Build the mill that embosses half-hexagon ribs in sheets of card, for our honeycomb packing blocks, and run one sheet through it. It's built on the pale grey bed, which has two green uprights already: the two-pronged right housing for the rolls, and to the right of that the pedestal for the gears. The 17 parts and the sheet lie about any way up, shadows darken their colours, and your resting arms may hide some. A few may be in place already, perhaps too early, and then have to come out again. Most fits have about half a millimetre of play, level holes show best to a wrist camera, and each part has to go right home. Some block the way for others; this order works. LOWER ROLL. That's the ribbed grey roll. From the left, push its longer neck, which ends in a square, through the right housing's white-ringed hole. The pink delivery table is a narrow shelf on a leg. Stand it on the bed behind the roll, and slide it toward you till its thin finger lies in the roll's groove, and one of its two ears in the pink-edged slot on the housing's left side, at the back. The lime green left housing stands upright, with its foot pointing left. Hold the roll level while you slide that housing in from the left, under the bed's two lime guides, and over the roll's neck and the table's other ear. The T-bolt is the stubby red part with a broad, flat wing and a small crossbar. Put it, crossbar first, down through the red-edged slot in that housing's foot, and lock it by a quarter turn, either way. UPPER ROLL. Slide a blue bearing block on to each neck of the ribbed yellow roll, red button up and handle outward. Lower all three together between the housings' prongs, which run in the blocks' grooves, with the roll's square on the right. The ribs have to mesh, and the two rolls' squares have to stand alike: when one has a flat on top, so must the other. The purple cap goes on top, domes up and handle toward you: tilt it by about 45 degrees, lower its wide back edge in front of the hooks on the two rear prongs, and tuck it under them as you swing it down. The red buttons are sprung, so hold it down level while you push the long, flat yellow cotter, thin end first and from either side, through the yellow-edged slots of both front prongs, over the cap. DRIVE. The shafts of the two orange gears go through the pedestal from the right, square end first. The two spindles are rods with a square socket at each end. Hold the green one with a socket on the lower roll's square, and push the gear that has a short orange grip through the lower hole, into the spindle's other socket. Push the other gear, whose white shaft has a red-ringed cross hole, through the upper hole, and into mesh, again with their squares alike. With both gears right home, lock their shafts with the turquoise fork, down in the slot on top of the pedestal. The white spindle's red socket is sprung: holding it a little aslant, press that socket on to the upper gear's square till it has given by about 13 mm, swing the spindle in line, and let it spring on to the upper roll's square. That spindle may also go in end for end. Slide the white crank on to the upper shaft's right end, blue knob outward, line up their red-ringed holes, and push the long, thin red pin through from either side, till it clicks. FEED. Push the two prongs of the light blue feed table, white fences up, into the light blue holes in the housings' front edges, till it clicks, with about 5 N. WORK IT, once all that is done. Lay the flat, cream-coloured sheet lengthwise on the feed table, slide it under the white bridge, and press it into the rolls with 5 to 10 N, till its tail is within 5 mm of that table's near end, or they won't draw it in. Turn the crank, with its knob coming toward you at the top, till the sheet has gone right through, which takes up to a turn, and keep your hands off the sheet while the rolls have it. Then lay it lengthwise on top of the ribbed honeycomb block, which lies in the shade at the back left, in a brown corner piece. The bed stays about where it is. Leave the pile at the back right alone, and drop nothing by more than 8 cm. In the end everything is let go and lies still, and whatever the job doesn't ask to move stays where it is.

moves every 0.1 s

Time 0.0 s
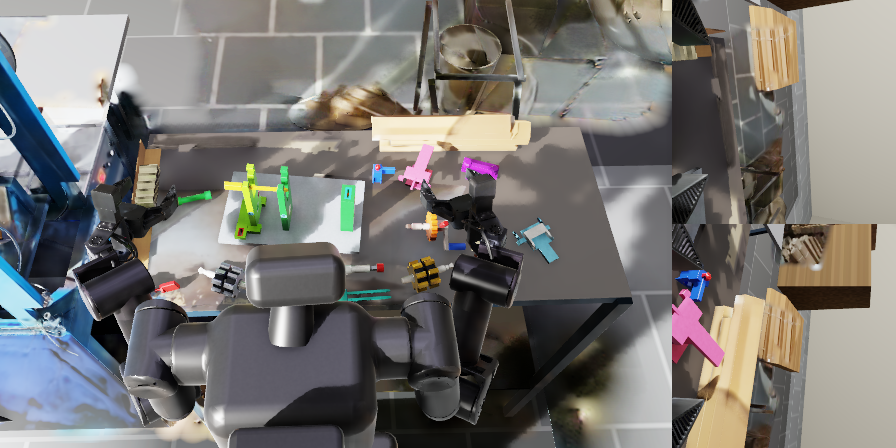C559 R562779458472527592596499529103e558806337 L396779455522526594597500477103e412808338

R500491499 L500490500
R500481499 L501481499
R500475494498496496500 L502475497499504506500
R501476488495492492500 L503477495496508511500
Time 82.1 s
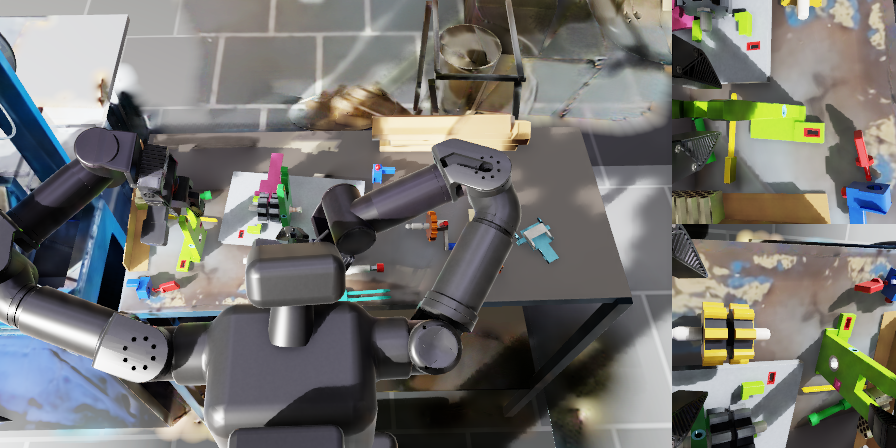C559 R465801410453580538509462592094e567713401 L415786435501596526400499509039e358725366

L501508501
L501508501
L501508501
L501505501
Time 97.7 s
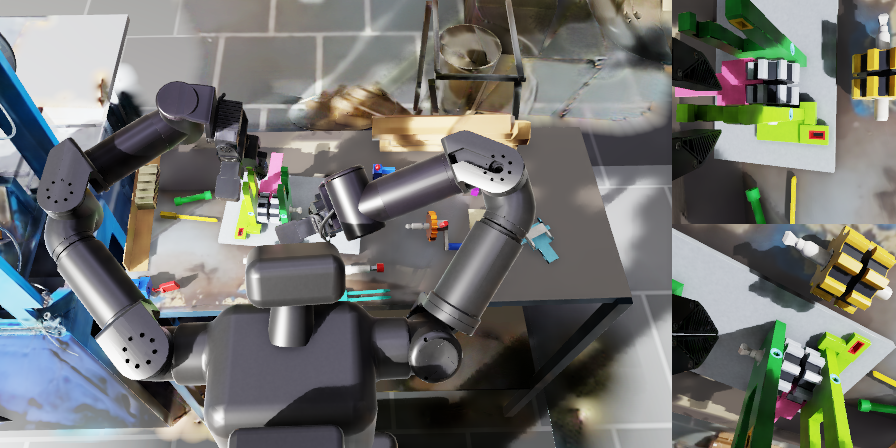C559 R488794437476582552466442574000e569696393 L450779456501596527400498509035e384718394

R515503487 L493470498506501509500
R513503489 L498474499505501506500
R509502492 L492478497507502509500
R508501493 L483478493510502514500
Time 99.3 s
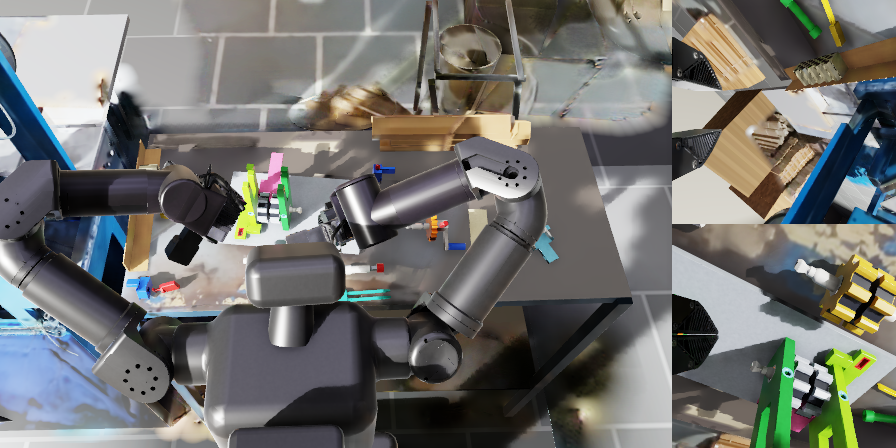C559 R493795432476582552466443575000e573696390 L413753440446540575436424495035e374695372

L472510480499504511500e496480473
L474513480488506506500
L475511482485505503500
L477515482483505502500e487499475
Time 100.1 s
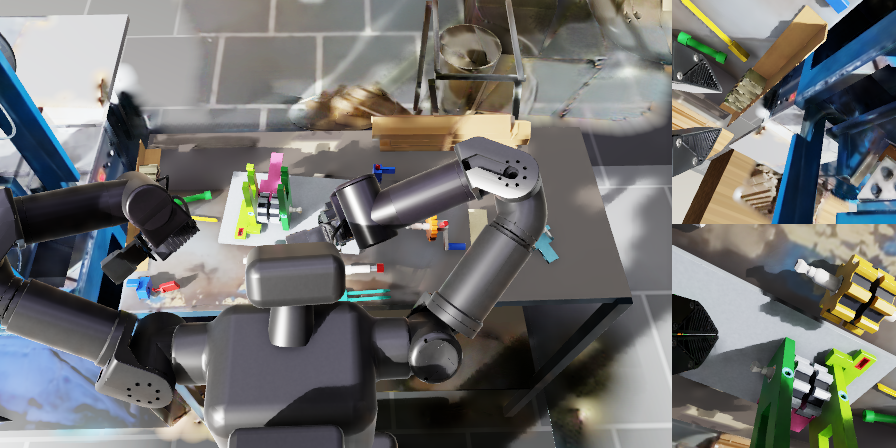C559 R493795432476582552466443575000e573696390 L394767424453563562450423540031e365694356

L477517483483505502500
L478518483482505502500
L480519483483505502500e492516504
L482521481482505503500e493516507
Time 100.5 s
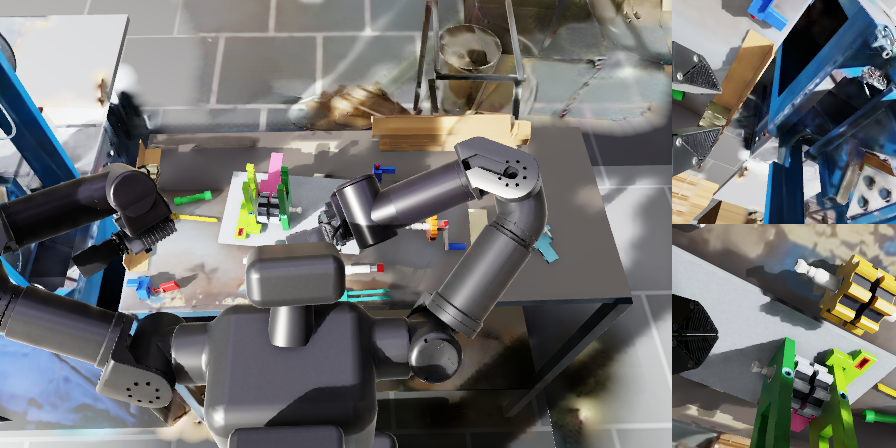C559 R493795432476582552466443575000e573696390 L385774417455575548457434562031e362699356

L492525479481505502500
L501526478481505502500
L515520482481506503500
L525515487481507503500
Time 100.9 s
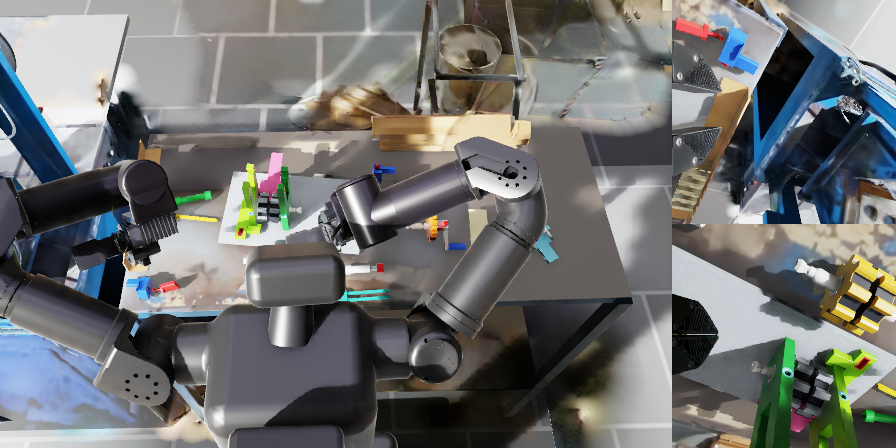C559 R493795432476582552466443575000e573696390 L388783408456584530464453580031e367699364

L531510493482508503500
L532506496482508504500
L533504498482508505500
L533505499482508505500
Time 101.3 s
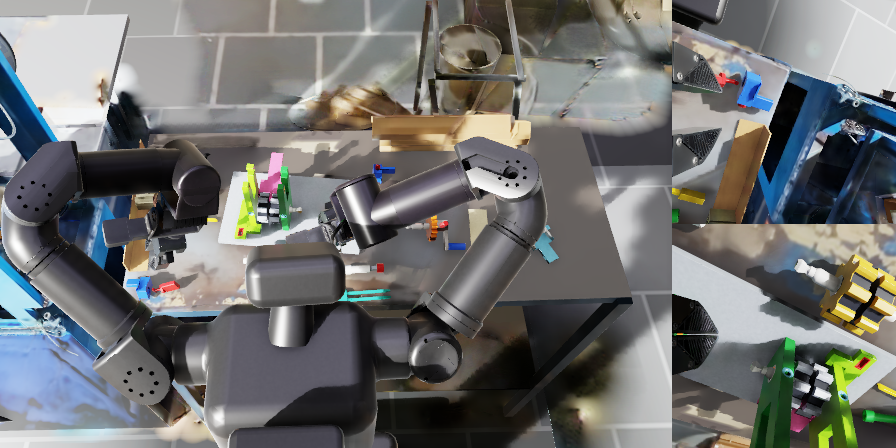C559 R493795432476582552466443575000e573696390 L400786405454588510473475593031e385689378

L532510499482508504500
L531514498482508503500
L523524497486506503500
L514530497490505502500e528514524
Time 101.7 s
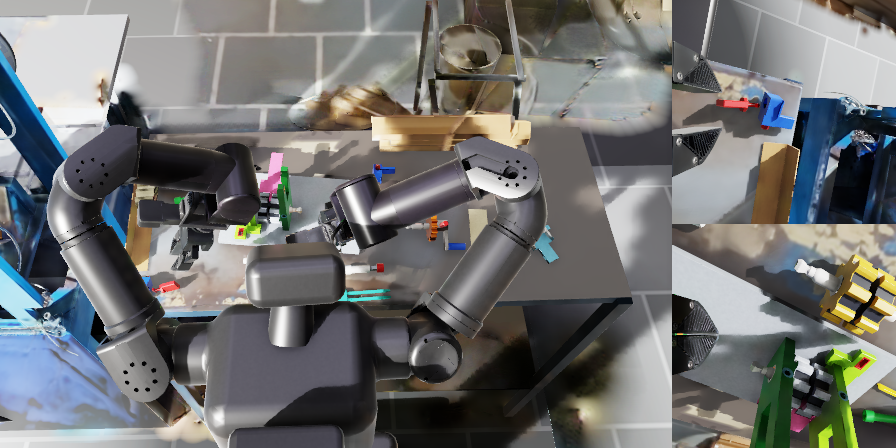C559 R493795432476582552466443575000e573696390 L411792405452587496482495598031e402688388

L507526497492503501500
L501521497496502501500
L498520498e514499504
L497517498e516494500
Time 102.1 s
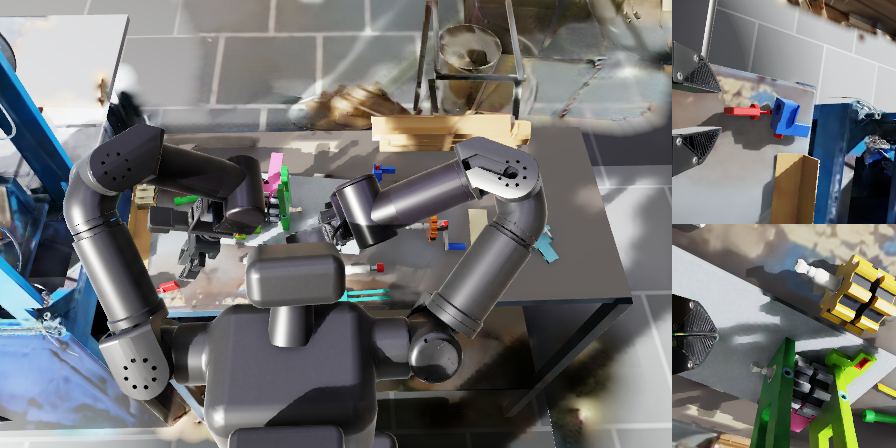C559 R493795432476582552466443575000e573696390 L412801404451587492484500599031e406691392

L494510500
L496509500
L498508500e511496500
L498508498e512495499
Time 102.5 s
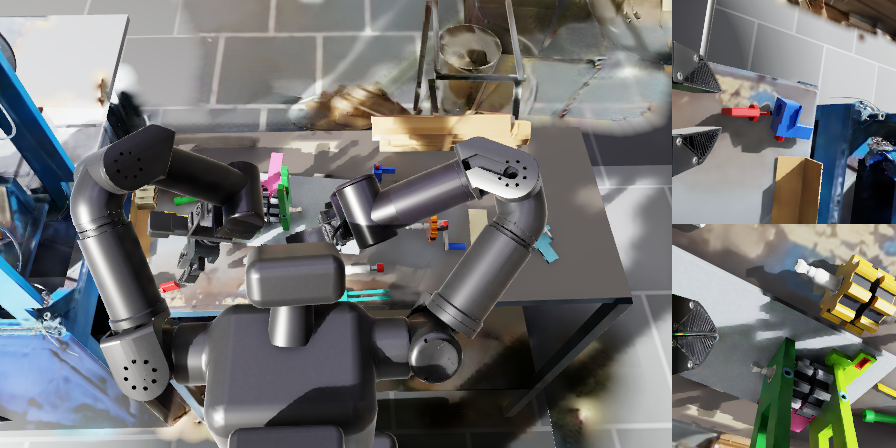C559 R493795432476582552466443575000e573696390 L411805404451587492484500599031e409690392

L495505501
L496506501
L497507500
L498505499
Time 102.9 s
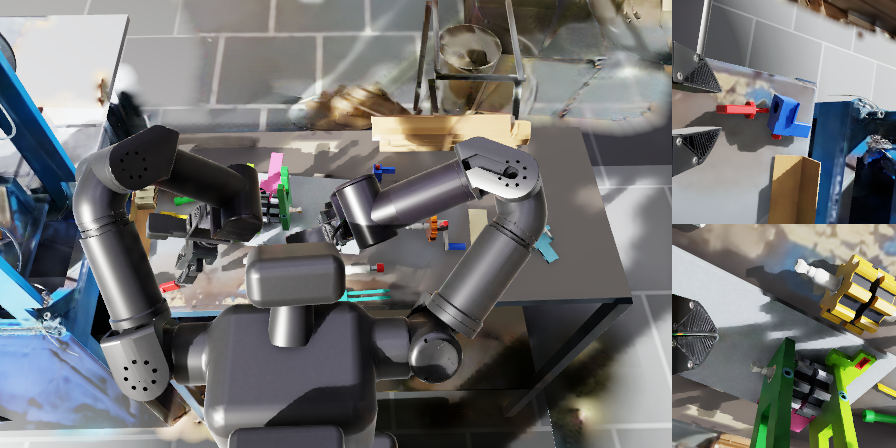C559 R493795432476582552466443575000e573696390 L409807404451587492484499599031e410689392

L499503499
hold
hold
hold
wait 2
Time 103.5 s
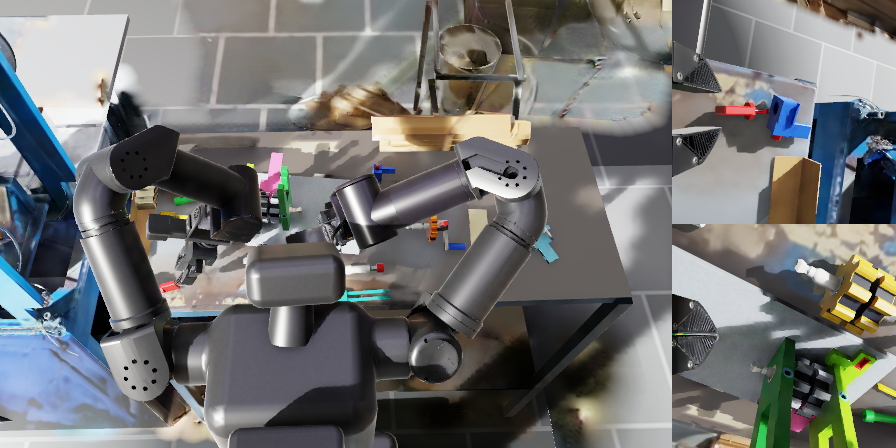C559 R493795432476582552466443575000e573696390 L409807404451587492484500599031e410690392

L499504500
L497506499
L494510498
L493512497500501501500
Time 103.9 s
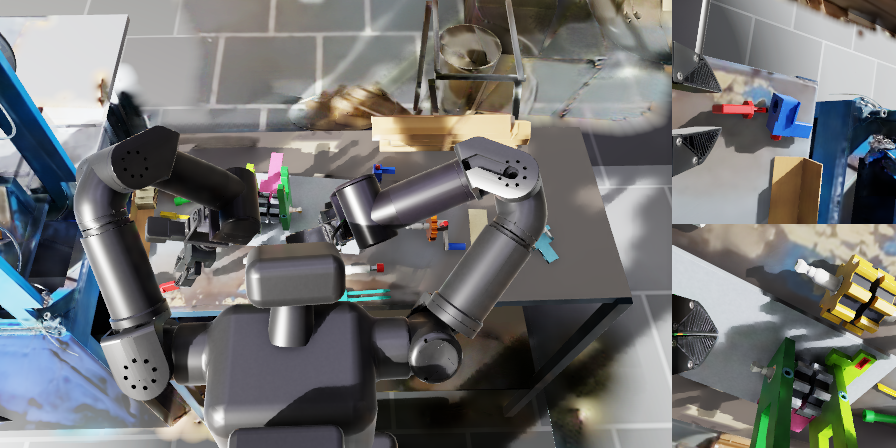C559 R493795432476582552466443575000e573696390 L407810404450587493485499599031e410691393

L495509497
L496507497
L496507499
L496507499
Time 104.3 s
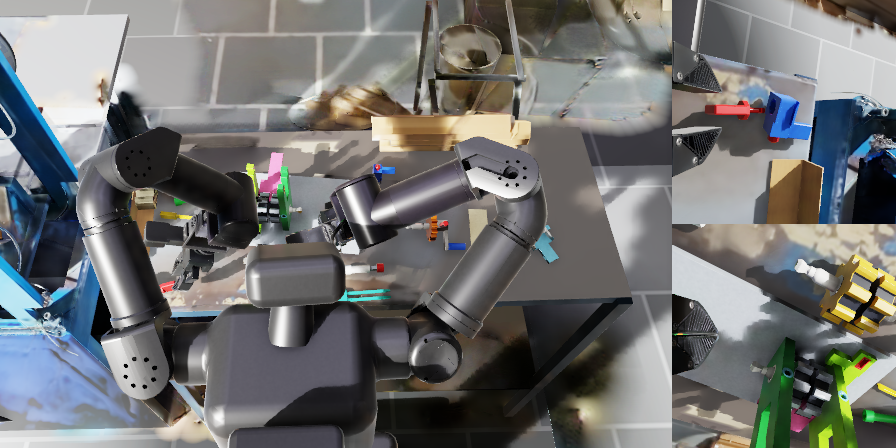C559 R493795432476582552466443575000e573696390 L406813403450586493485499599031e410693395

L497507499
L497507499
L496507499
L497505499
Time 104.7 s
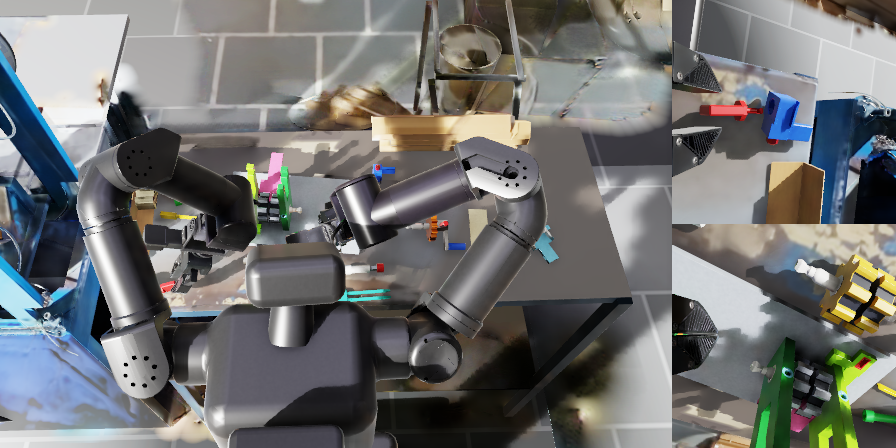C559 R493795432476582552466443575000e573696390 L404815403450586493485499599031e409695395

L499502499500499500469
L500501500500499500469
L500500500500500500478
L500500500500500500491
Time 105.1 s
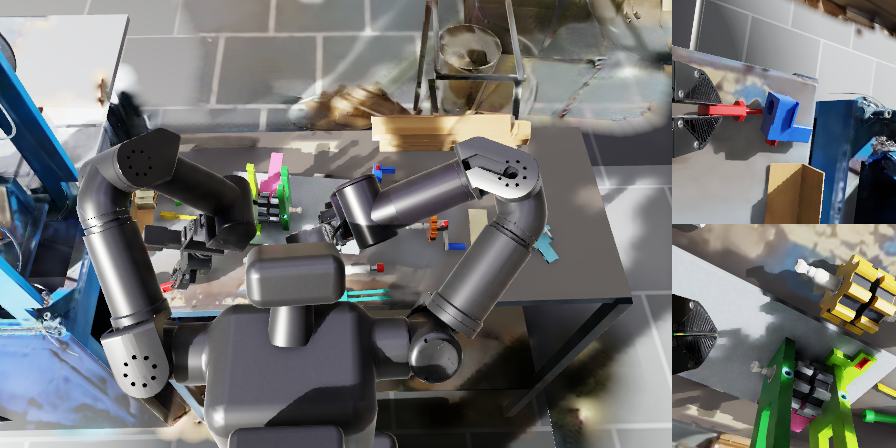C559 R493795432476582552466443575000e573696390 L404816403450586493485499599010e409695395

L500500500500500500491
L500500500500500500491
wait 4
L501491501
L501481501
L507478508504496496491
L513481514508492492491
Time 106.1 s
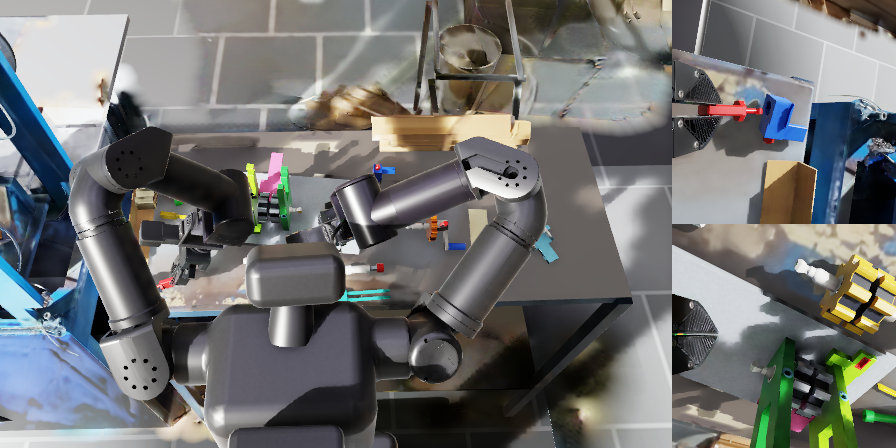C559 R493795432476582552466443575000e573696390 L406810404453588493481498598010e406691392

L514486516511489490491
L513488517513488490491
L512490516513487489491
L512490516512487489491
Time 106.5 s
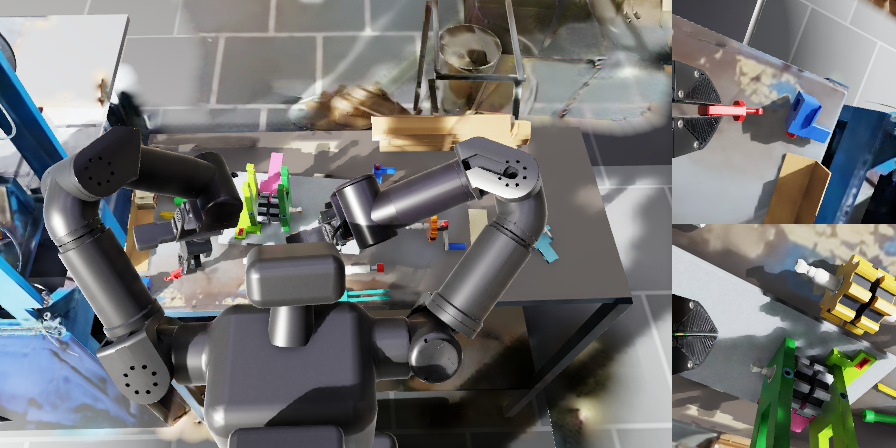C559 R493795432476582552466443575000e573696390 L412807409467595501464486592010e399686385

L512491515512487489491
L512491515512487490491
L512492514512487490491
L512492515512488489491
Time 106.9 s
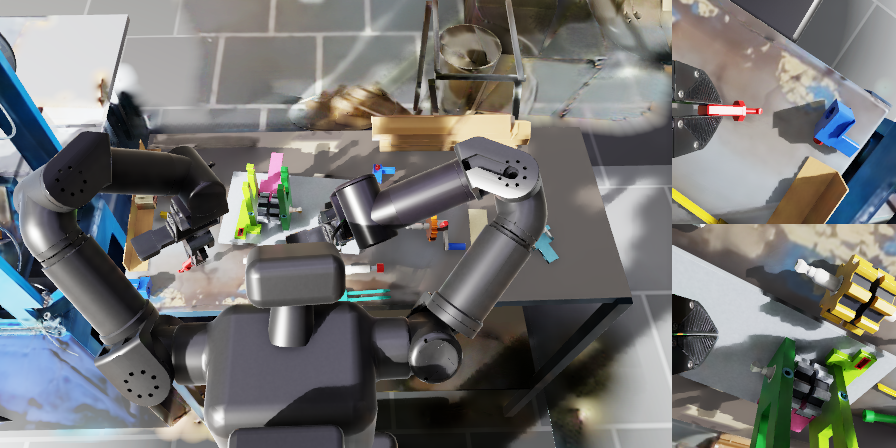C559 R493795432476582552466443575000e573696390 L417804415481597512445479581010e391684378

L512492514512488489491
L512492513512487489491
L512492513511488489491
L512493513511488489491
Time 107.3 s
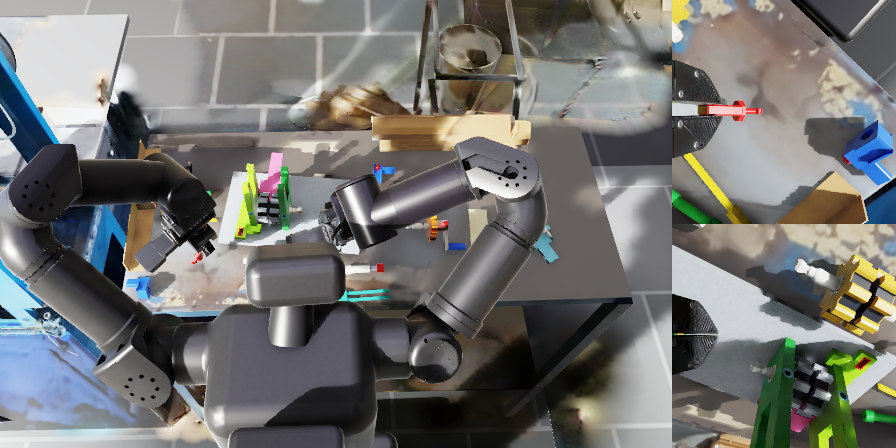C559 R493795432476582552466443575000e573696390 L423802421493596526428476566010e382685371

L513493513511487489491
L513493512511487489491
L513493512511488489491
L513493511511488489491
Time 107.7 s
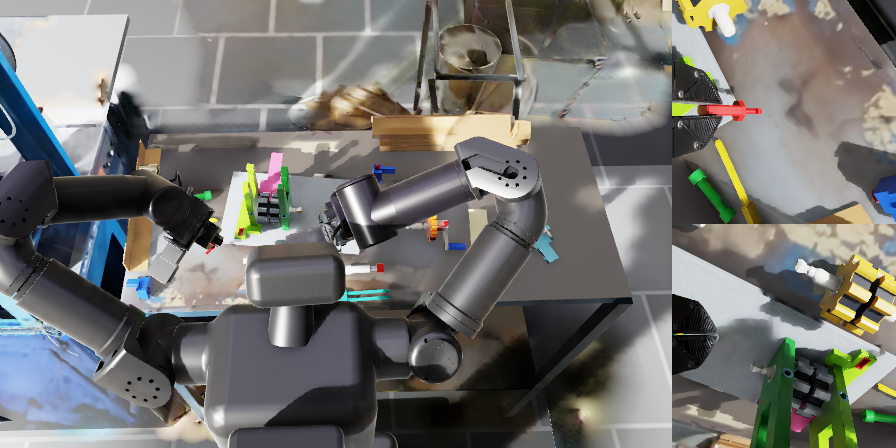C559 R493795432476582552466443575000e573696390 L428799426501591541415479548010e373690365

L513493511511488489491
L514494511511488489491e477526492
L514495511511488489491e479528495
L515497510510488488491
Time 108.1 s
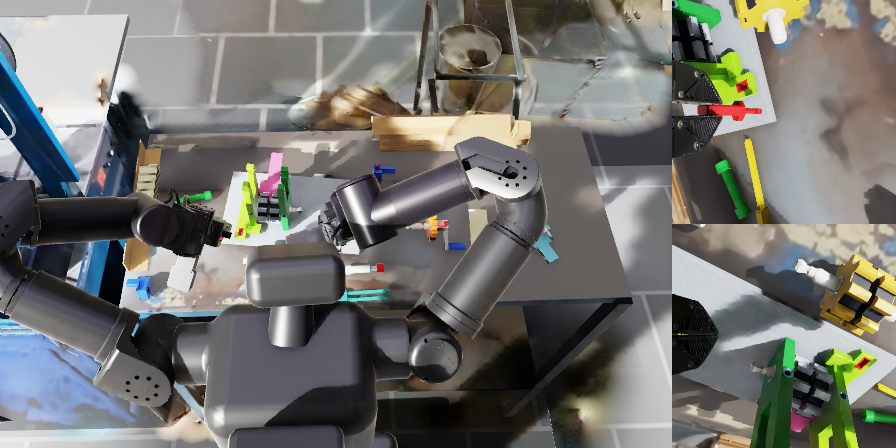C559 R493795432476582552466443575000e573696390 L433796432505582557405487528010e365699363

L514498509510489489491
L514499509510489489491
L509502502505493493491
L508506500502496496491
